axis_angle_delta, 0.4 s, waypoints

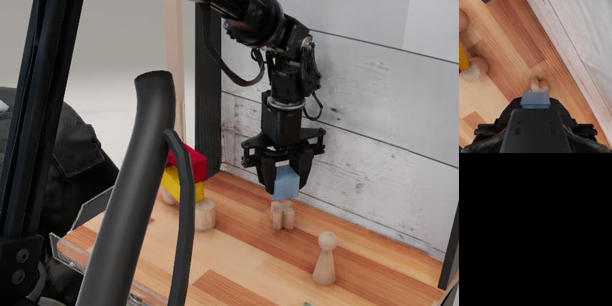R 365 1 68, -1 0 -100, 82 -57 -1, 30. Camera -129 -275 435, 70 50 -51, 58 -82 0

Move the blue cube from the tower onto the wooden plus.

position: 0.1 -0.1 -0.8; rotation: -0.46 -0.86 -0.21 0.5; gripper: 1.7
